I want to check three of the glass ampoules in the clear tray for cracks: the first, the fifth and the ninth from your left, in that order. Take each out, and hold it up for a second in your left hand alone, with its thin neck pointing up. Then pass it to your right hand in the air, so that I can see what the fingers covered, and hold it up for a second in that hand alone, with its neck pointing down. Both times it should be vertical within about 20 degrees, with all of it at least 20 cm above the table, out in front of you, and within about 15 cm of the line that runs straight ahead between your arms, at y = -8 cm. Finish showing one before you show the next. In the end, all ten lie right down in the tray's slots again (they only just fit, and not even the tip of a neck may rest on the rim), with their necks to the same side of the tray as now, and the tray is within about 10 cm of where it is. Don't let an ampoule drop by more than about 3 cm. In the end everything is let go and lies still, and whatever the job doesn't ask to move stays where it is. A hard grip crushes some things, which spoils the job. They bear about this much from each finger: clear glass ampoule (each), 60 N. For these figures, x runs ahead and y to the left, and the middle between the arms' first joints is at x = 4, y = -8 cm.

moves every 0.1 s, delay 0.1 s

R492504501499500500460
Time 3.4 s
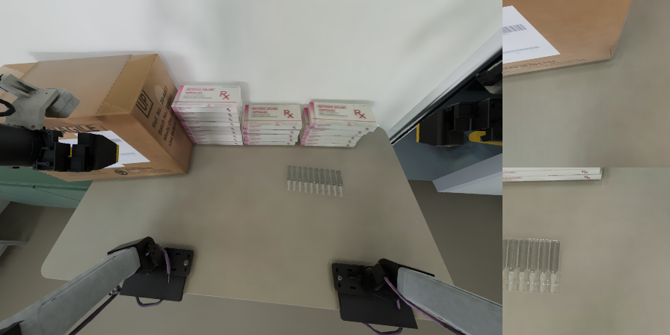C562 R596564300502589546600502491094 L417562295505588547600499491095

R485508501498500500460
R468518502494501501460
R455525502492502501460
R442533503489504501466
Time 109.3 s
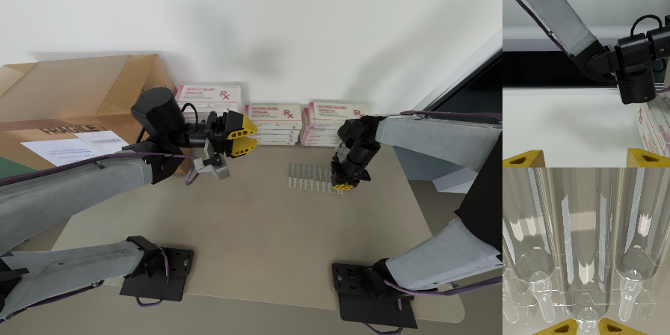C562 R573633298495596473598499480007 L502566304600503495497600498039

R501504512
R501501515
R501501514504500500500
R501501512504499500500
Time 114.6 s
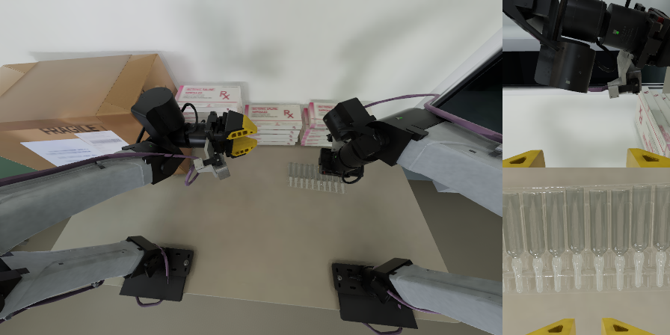C562 R556609304505597525598500480012 L502566304600503495497600498039

R500500500500500501528
R500500500500500501515
hold
hold
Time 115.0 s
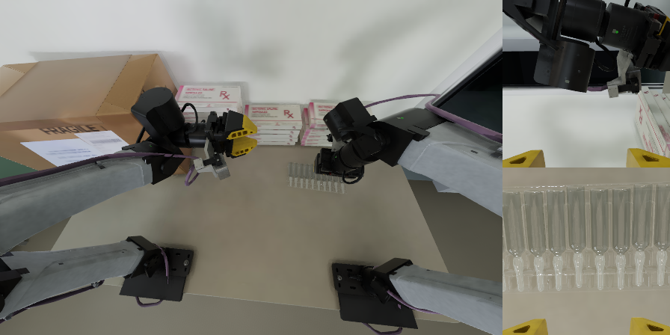C562 R556609304504597525598501480039 L502566304600503495497600498039

hold
hold
hold
hold
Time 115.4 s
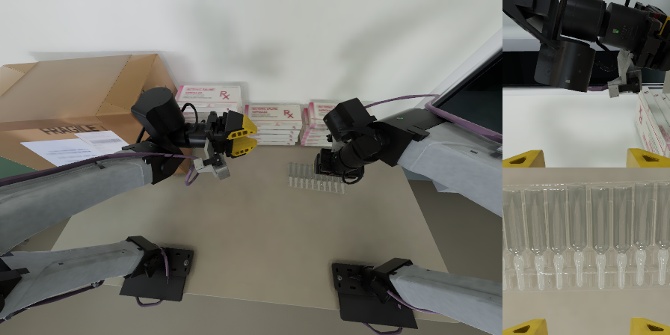C562 R556609304504597524598501481039 L502566304600503495497600498039

hold
hold
hold
hold
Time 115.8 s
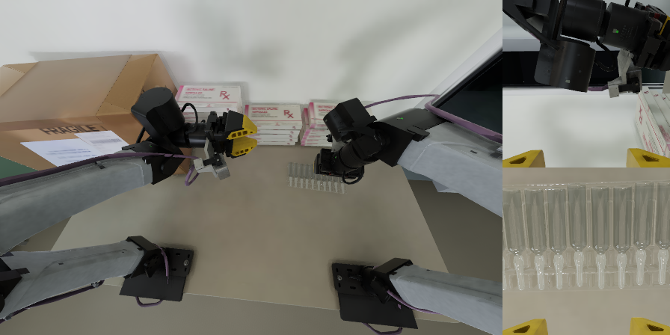C562 R556609304504597524598501481039 L502566304600503495497600498039

hold
hold
hold
hold
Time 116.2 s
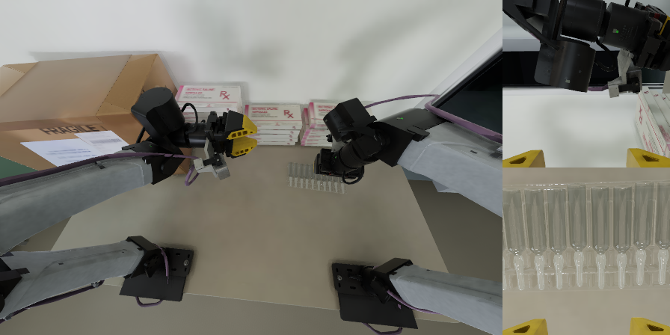C562 R556609304504597524598501481039 L502566304600503495497600498039

done
